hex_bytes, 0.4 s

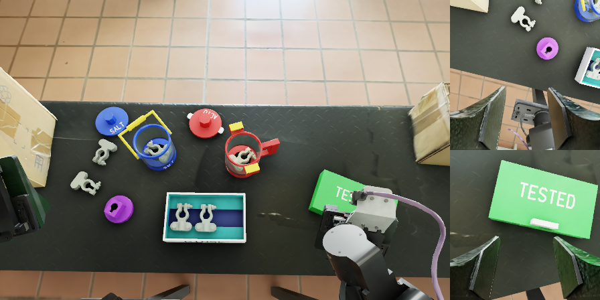R 242 603 84, 24 59 77, 97 -13 -20, 66. L -303 440 85, -13 83 55, 97 0 23, 51. Camera 702, 0 93 38, 100 0 0

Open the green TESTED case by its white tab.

7A291E87573287793642F8008008008008008006AF
